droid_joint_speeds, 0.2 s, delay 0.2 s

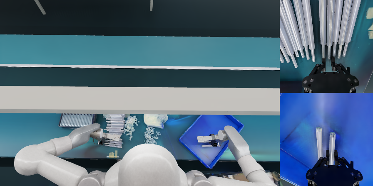R joints -68 85 36 -98 -6 1 58, 252 -505 22, 0 0 -100, 100 5 0, 12. L joints 76 113 -33 -119 -21 38 -37, 262 304 14, 0 0 -100, -100 6 0, 14. Camera 67 26 1244, 43 0 -90, 1 -100 0

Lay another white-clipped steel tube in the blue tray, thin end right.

[0.00, -0.01, 0.01, 0.00, -0.02, -0.04, 0.00, 0.62, 0.02, 0.00, 0.00, 0.01, 0.00, -0.01, 0.02, 0.84]
